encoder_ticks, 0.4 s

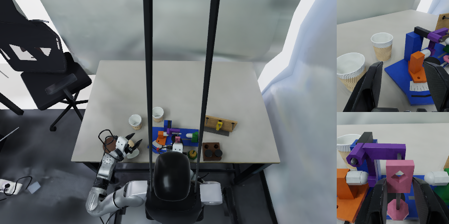R joints -13 -7 49 -30 21 32 -68, 282 -18 103, 98 -4 -18, -4 -100 2, 24. L joints 19 63 16 -21 -59 4 -34, 271 186 155, 76 -62 -17, -63 -78 1, 47. Camera -117 3 1061, 51 3 -86, 3 -100 -2
1897,1965,2610,1703,2292,2411,1279,24,2264,2766,2231,1813,1381,2093,1661,47

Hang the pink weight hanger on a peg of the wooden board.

1963,1832,2510,1511,2378,2476,1297,13,2264,2766,2231,1813,1381,2093,1661,47
